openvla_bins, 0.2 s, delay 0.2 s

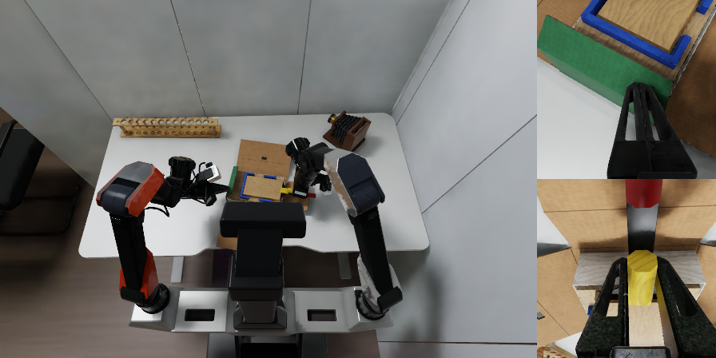R 92 44 1028, -19 44 88, -17 87 -47, 17. L -144 33 1015, 77 0 64, 36 82 -44, 0. Camera 986, -1 -48 -88

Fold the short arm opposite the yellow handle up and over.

128 128 128 128 128 128 0 131 130 131 129 128 128 0
